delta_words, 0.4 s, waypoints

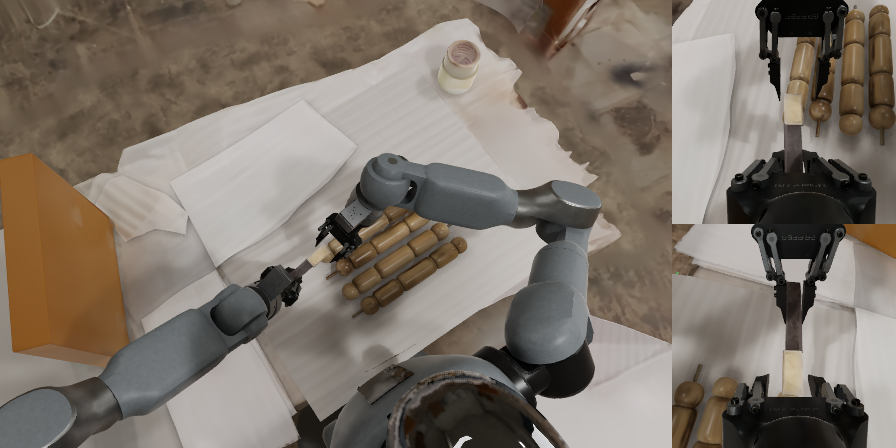R -26 1148 302, -42 87 -24, -68 -13 72, 47. L -91 1145 251, 27 86 44, 69 14 -71, 22. Camera 1306, 0 95 31, 100 0 0

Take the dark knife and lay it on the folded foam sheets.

R right 75 up 48 away 53 tipnear 4 cw 5 tipleft 6 open 1 L left 73 down 23 near 68 tipaway 1 ccw 14 tipright 4 close 16
